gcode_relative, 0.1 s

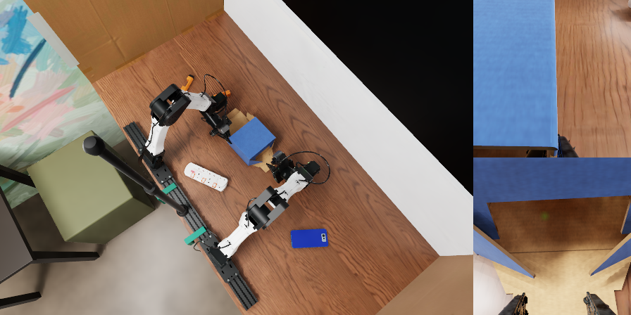R 424 -61 60, -8 85 -52, 100 8 -3, 30. L 333 130 74, 8 -94 -34, -100 -8 -1, 2. Camera 56 -272 1349, 19 24 -95, 81 -59 1

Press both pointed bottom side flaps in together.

T1 G91 G1 X1.3 Y-6.7 Z-1.1 A0.0 B0.0 C0.0 S29.8
T2 G91 G1 X0.0 Y0.0 Z0.0 A0.0 B0.0 C0.0 S0.0
